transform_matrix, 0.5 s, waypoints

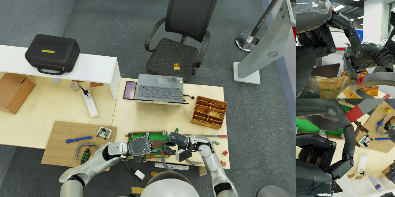R 305 -40 292, -48 69 -54, 57 71 41, 10, tips 29 115 122, 18 133 131, 2 107 74, -19 110 78, -39 109 74. L 277 2 328, 5 -71 -70, -39 63 -67, 33, tips 55 -110 116, 59 -150 129, 28 -105 68, 7 -114 72, -12 -119 68. Camera 74 43 1320, 46 1 -89, 5 -100 1
right matrix: -0.668 0.572 -0.476 0.305 0.114 0.711 0.694 -0.040 0.735 0.409 -0.540 0.292; gripper: 0.010; thumb: 0.029 0.115 0.122; index: 0.018 0.133 0.131; middle: 0.002 0.107 0.074; ring: -0.019 0.110 0.078; little: -0.039 0.109 0.074
left matrix: -0.918 -0.393 0.050 0.277 -0.309 0.631 -0.712 0.002 0.248 -0.669 -0.701 0.328; gripper: 0.033; thumb: 0.055 -0.110 0.116; index: 0.059 -0.150 0.129; middle: 0.028 -0.105 0.068; ring: 0.007 -0.114 0.072; little: -0.012 -0.119 0.068

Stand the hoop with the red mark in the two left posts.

right matrix: -0.669 0.572 -0.475 0.305 0.120 0.713 0.690 -0.040 0.733 0.405 -0.546 0.290; gripper: 0.000
left matrix: -0.938 -0.339 0.070 0.279 -0.289 0.656 -0.697 -0.033 0.190 -0.674 -0.713 0.300; gripper: 0.030
